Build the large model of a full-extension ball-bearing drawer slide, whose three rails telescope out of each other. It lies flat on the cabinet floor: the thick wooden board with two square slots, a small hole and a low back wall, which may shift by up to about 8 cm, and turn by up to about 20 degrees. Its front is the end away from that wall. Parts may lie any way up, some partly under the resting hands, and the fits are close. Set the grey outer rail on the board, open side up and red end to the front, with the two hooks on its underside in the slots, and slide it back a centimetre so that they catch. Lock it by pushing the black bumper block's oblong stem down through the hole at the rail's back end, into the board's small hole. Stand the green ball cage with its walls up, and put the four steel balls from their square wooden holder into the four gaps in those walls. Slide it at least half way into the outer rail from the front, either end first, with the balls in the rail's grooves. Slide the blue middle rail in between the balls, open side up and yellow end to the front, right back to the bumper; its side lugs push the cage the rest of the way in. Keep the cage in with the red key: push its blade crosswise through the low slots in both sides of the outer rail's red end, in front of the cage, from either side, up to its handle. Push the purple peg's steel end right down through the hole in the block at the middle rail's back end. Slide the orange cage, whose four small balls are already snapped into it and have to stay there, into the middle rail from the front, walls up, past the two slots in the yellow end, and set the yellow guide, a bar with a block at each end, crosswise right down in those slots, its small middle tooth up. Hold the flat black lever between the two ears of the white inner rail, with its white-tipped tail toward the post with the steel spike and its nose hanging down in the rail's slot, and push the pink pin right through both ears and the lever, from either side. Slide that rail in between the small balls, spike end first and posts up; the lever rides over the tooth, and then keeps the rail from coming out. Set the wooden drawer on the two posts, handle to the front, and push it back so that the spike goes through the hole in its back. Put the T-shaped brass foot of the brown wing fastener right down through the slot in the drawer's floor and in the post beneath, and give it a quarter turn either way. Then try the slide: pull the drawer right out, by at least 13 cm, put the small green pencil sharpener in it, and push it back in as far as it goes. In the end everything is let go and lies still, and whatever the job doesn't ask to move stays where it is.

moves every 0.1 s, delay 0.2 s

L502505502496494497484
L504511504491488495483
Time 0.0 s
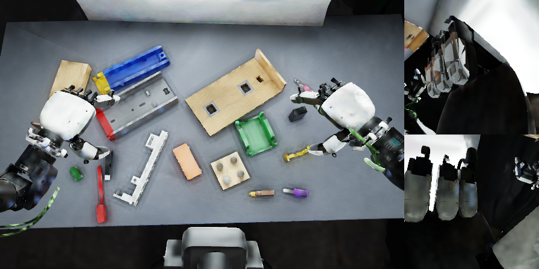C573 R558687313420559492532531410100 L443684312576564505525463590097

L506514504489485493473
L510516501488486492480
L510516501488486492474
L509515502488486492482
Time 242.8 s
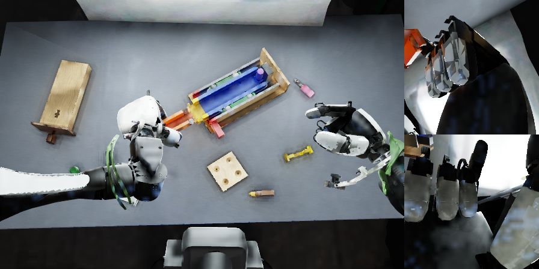C573 R557664304425441531507447416051 L477698315570562536450506586038

L497510503
L497508503501499502490
L497507503
L498507502501500502490
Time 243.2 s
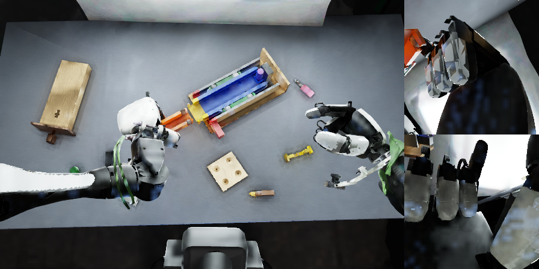C573 R557664304425441531507447416051 L476702316567564537450503586038

L498505501
L499502503
L501500504
L501500503
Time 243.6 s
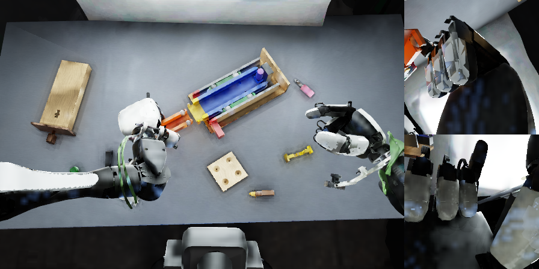C573 R557664304425441531507447416051 L476704317566565537450502586038

hold
hold
hold
L498500501
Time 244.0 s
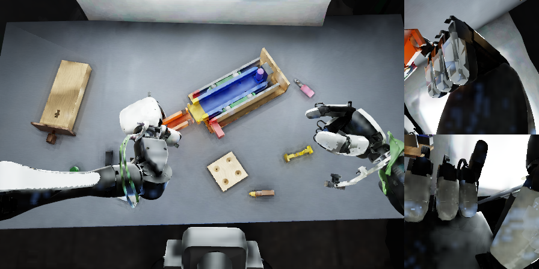C573 R557664304425441531507447416051 L476704317567565537450502586038

L498500501
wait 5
L502498500501499500490
L504497501501499499490
L506498501
L506499502
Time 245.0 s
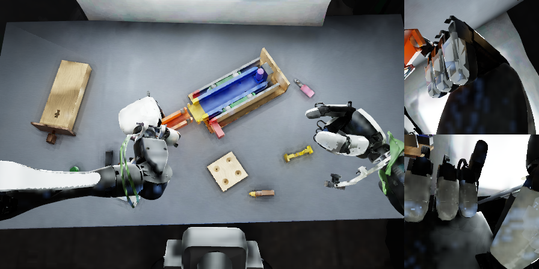C573 R557664304425441531507447416051 L476704318565565539449501586038

L505500502
L505500503
L506501502
L507501502
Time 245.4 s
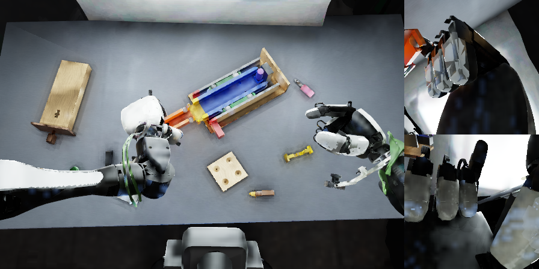C573 R557664304425441531507447416051 L477704319566564539449501586038

L507501502
L507501503
L507501503
L508501503
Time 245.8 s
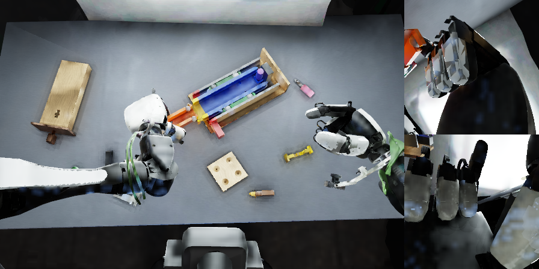C573 R557664304425441531507447416051 L479704320566564539449501586038

L508500503
L508500503
L508500503
L507500503
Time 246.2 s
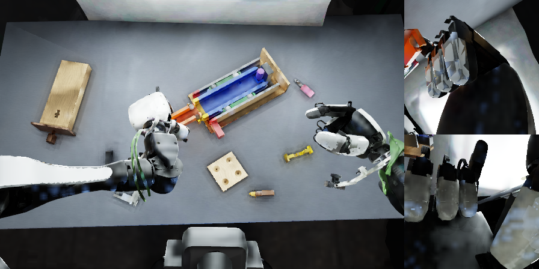C573 R557664304425441531507447416051 L482704321566564539449501586038

L507500503
L507499503
L508499504
L508499504
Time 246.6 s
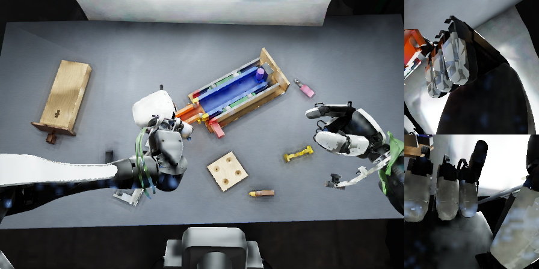C573 R557664304425441531507447416051 L484705322566564538449501586038

L507500503
L506500503
L507500503
L506499503
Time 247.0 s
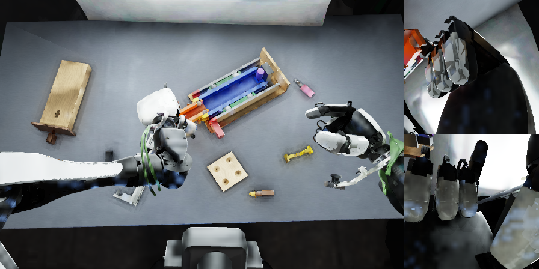C573 R557664304425441531507447416051 L486705323566564538449501586038

L504499502
L502500500
hold
hold
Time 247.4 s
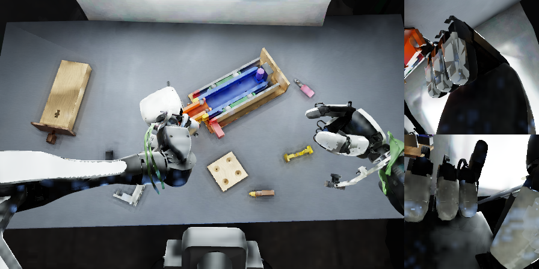C573 R557664304425441531507447416051 L488704324566564539449501586038

L501500500500500500527
L501500500500500500527
L501499500500500500523
L500500499500500500513
L500501499500500500509
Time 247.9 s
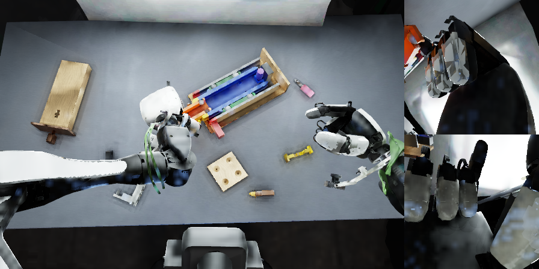C573 R557664304425441531507447416051 L488704325566564539449501586048

L500501499499500500507
L500500500500500500505
L500500500500500500505
L500501499500500500505
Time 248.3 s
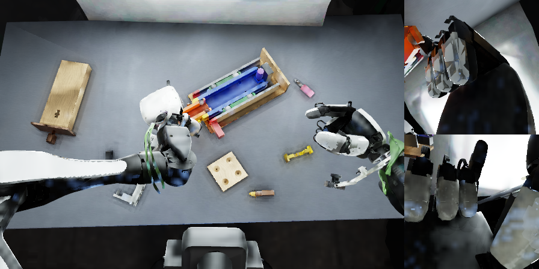C573 R557664304425441531507447416051 L488704325566564539449501586054

L501488499
L500476500
L500474502502506502500
L496479504504510505500
L494489504504514506505
L495494503505516507505
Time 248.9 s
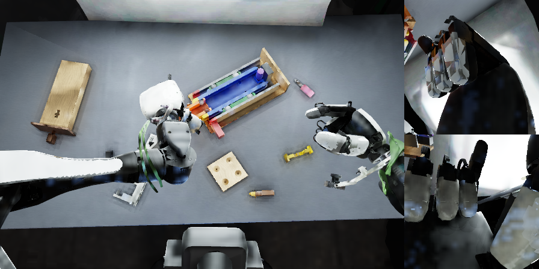C573 R557664304425441531507447416051 L488697325566565537453498588055

L495496504505516507507
L495498503505516508506
L495498504505516508507
L495498503505517508507
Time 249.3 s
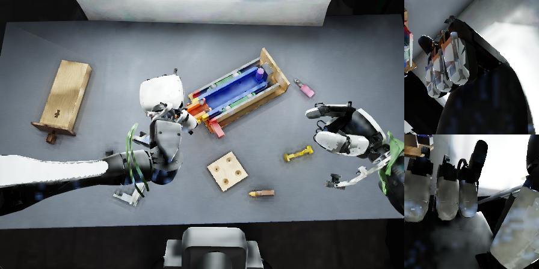C573 R557664304425441531507447416051 L487694327566570527474488596056

L494498504505517508508
L494498504505516508507
L493498504505516508507
L493498504505516508506
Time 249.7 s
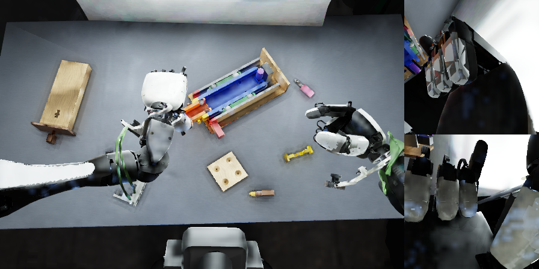C573 R557664304425441531507447416051 L487693328564575516499479598060

L493499504505516508507
L492498505505516508507
L492498506505516509507
L491498506505516509506
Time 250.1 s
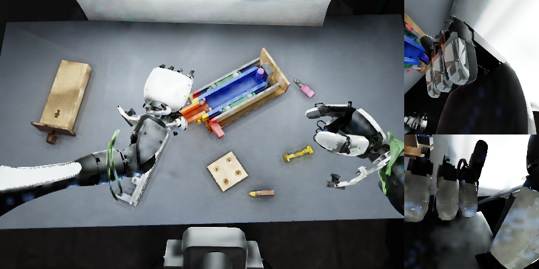C573 R557664304425441531507447416051 L486693328558581507525474593063

L492499506505516509506
L491500506505516509506
L492503505504512507506
L492506504504508506505
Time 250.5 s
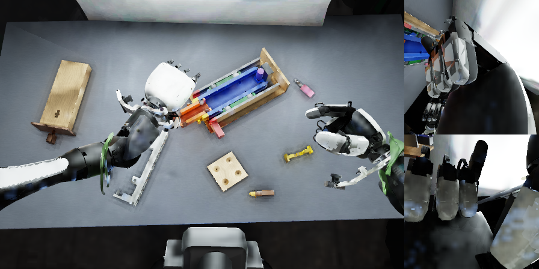C573 R557664304425441531507447416051 L486692330551586500548471583065

L494508503503506505500
L496508502502506504500
L497504502501503502500
L498502501
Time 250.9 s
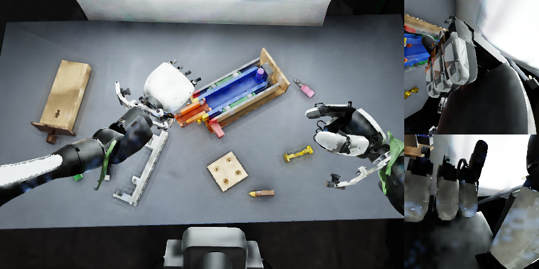C573 R557664304425441531507447416051 L483694331545589499559471575067

hold
hold
L498506502
L497511503
L498514503
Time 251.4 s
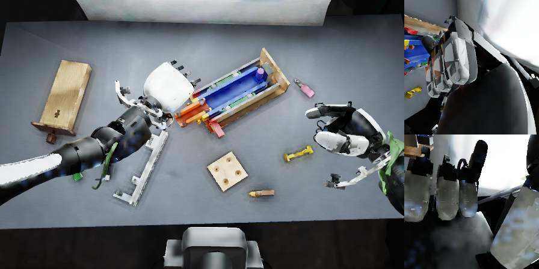C573 R557664304425441531507447416051 L483695331544590499561471574067

L501513503
L507507504
L511502505
L514500506
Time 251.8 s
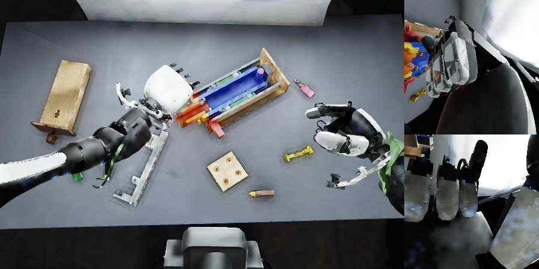C573 R557664304425441531507447416051 L482699332543590498561472574067

L516500508
L517501508
L519501508
L519500508
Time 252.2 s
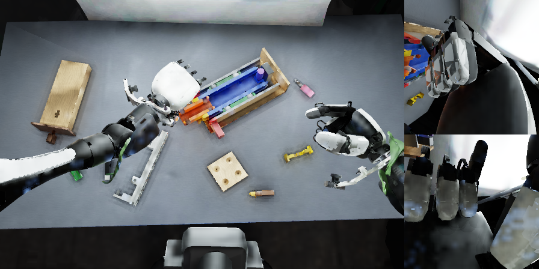C573 R557664304425441531507447416051 L487699335543590499561472574067

L518500507
L512500504
L511501503
L510501504
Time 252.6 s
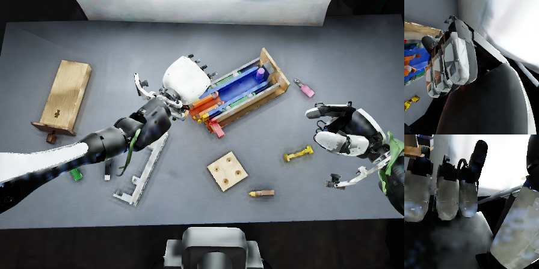C573 R557664304425441531507447416051 L492699338543590499561472574067

L510500504
L509500503
L509500503
L511500503
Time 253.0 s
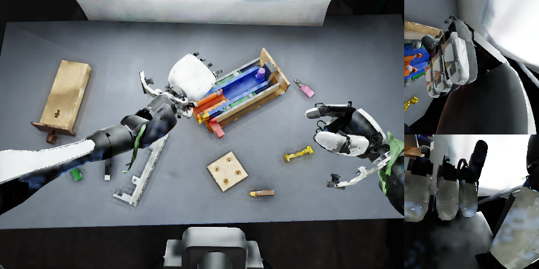C573 R557664304425441531507447416051 L495700340542591498562473574067

L513500503
L514500502
L513500501
L512500500
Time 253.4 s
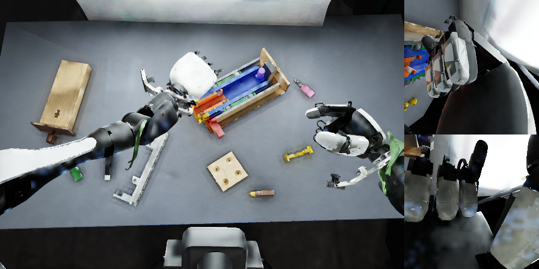C573 R557664304425441531507447416051 L495700341542591497561474575070

L512500500
L512500500
L512500500
L512500500
L512500500
L512500500
L512500500
L512500500
L512500500
L512500500
L512500500
L507500498
L503501495501502498500
L499500494502503498500
L494500494502502498500
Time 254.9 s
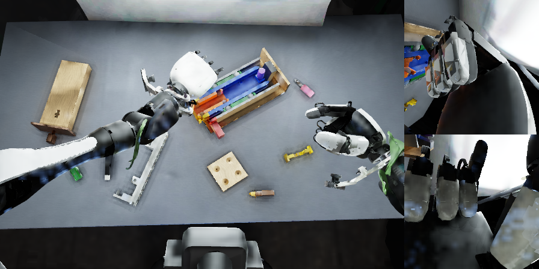C573 R557664304425441531507447416051 L495700341542591497561474574071

L496500498
L500498502
L503496504
L505496505
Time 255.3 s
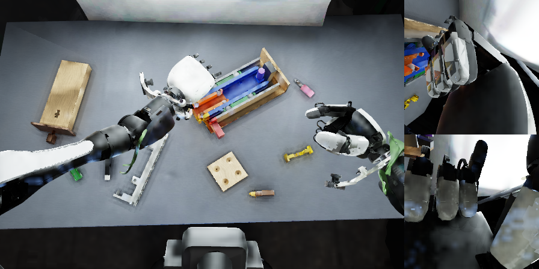C573 R557664304425441531507447416051 L495700339544590497562471573071

L507498504
L507500504
L509500503
L511499504
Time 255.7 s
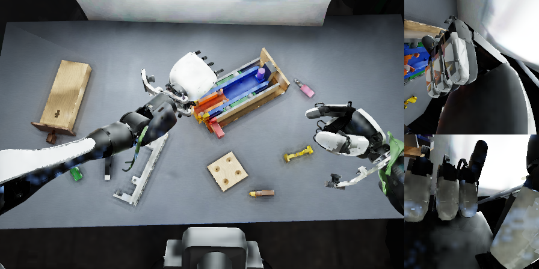C573 R557664304425441531507446416051 L496699340544590497563472573071

L511499503
L512499503
L514498503
L514498503
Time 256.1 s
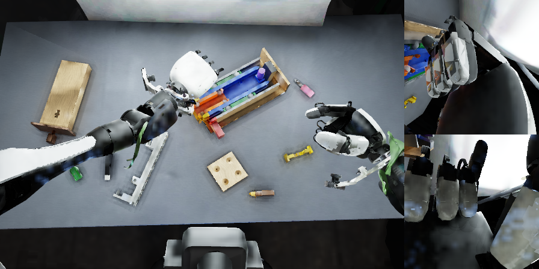C573 R557664304425441531507446416051 L496700341543590496562474574071

L513498502
L513498502
L513498502
L513498502
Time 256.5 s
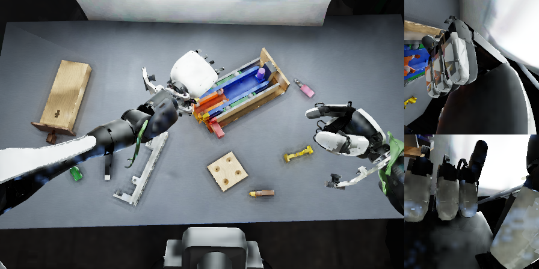C573 R557664304425441531507446416051 L496700341543590495562474574072

L513498502
L513498502
L513498502
L513498502
L513498502
L513498502
L513498502
L513498502
L508499499502501498500
L502500497502501498500
L498500496503501499500
L494501494
L496500497
L499498501
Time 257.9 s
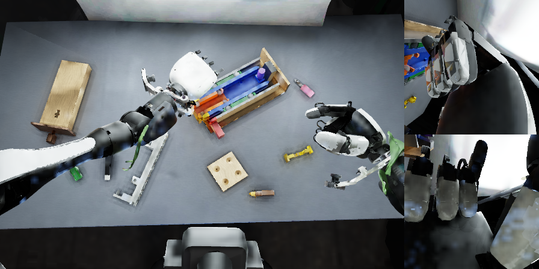C573 R557664304425441531507446416051 L496699340544590498563471572072

L503496504
L505494505
L506497504
L507499504
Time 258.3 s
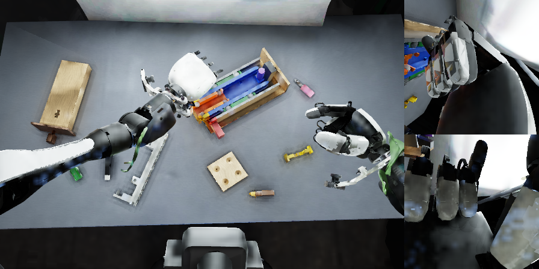C573 R557664304425441531507446416051 L496699340544590498563471572072

L509499504
L511498504
L512498504
L513497503
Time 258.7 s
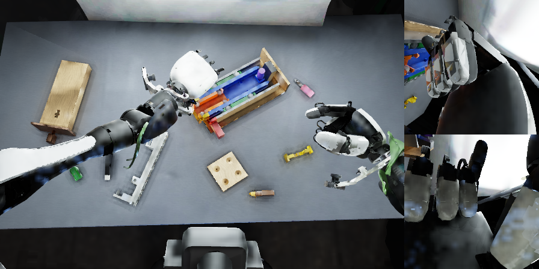C573 R557664304425441531507446416051 L496699341543590496563473573072

L513497503502500498500
L512497503503500498500
L512497503503501498500
L512497503503501498500
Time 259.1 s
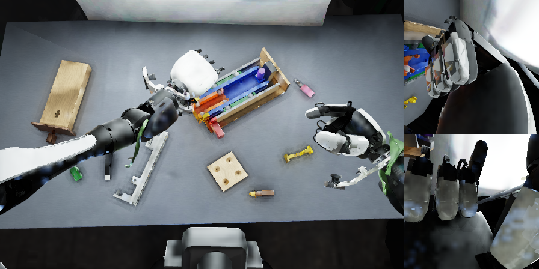C573 R557664304425441531507446416051 L496699341542590495563475573072

L512497503503500498500
L512497503503500498500
L512497503503500498500
L512497502503501498500
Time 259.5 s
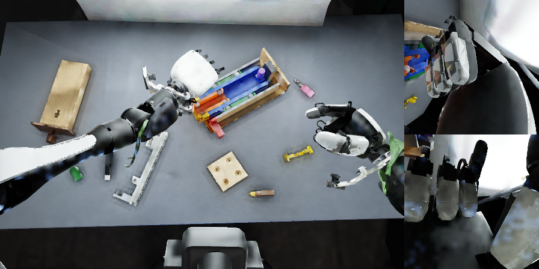C573 R557664304425441531507446416051 L496699341543590495563475573072

L512497502503501498500
L512497503503500498500
L512497503503500498500
L512497503503500498500
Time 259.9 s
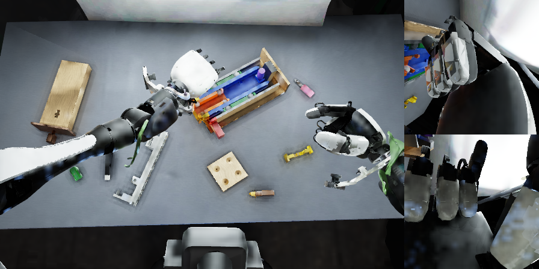C573 R557664304425441531507446416051 L496699341542590495563475573072

L512497502503500498500
L504498500502500499500
L498499498501500500500
L497499498
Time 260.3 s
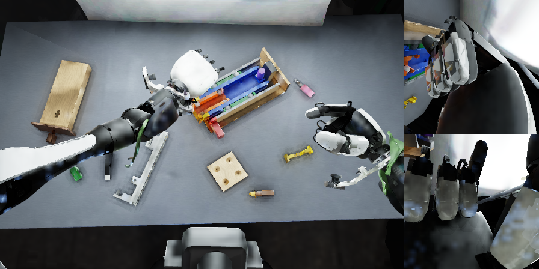C573 R557664304425441531507446416051 L496699341542590495563475574072

L499500496
L500501496
L503501498
L506501501
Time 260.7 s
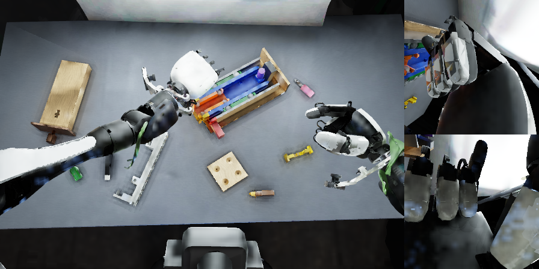C573 R557664304425441531507446416051 L496699341543590497563473573072

L508500503
L509500502
L506499502
L506499502
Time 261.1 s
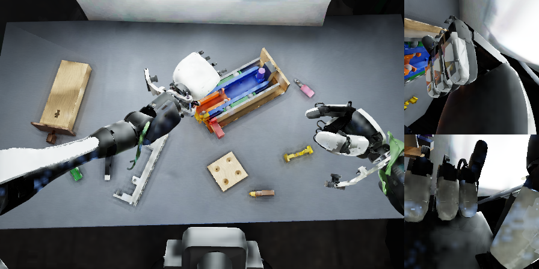C573 R557664304425441531507446416051 L498700341542591497563473573072

L507500503
L506500503
L503500501
hold
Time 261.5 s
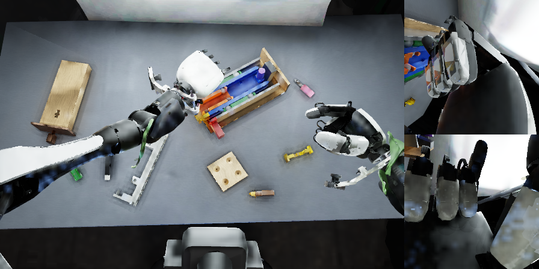C573 R557664304425441531507446416052 L500700341542591497563473573072

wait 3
R492501495505494497506 L499497499
R483502489509487494506 L497495498
R480502486511485494508 L497490498
R482502486511485494508 L498486499
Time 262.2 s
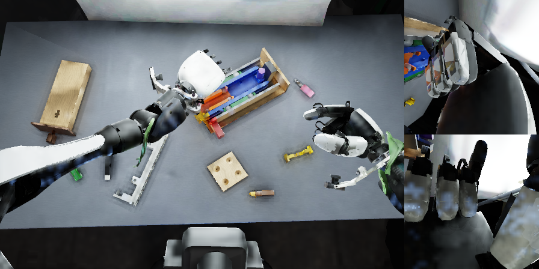C573 R555664302422443525510449414052 L500700341542590496563473573072

R484503486511486494509 L491478501499498496500
R485504486512486494508 L482473503499497492500
R487504486511487495509 L469473506501495491500
R489505487511487495508 L461475509502493491500
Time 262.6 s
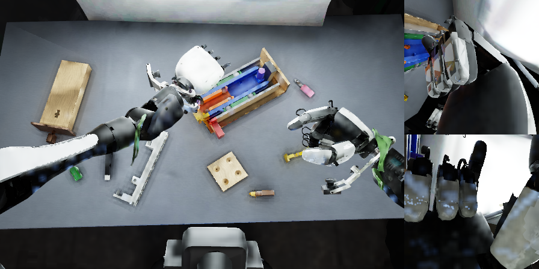C573 R548666296414449499524462411056 L499693341547588496561472574072

R492504491508491497507 L468482508502494493500
R494504492508492497508 L468484507502495493500
R493505490509490496507 L468482506501494491500
R494504492508491496506 L470484505502495494500
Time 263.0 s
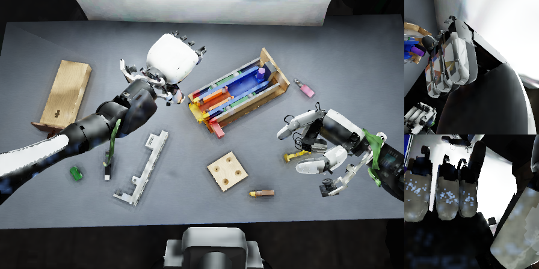C573 R544668292412457479535472411060 L489684344559580500550463578072

R495505493509492496507 L468482507502494492500
R495507491510491496507 L466481506501494490500
R496506492508492497507 L470483506501495493500
R496507492509491497508 L468482507502494493500
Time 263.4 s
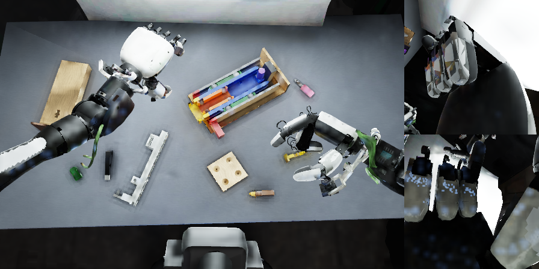C573 R542670288413466463545480413062 L479678345570571504539457582072

R497509491512489495507 L467480506502493490500
R497506494508492497506 L475487504501495494500
R498506494509492497507 L485494503
R499509492513490496507 L495499501
